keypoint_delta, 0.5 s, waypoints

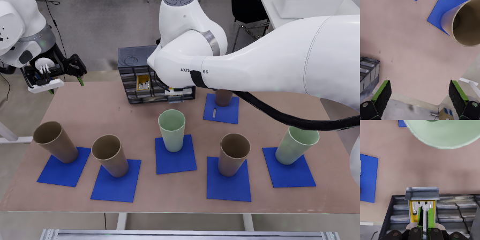R -31 544 549, -7 98 19, -100 -5 -7, 8. L -366 470 485, -4 99 9, -92 0 -39, 83. Camera 717, -2 80 60, 100 2 0

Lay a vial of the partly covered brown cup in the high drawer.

R385474526494497505509499505 L500500500505500502496500498
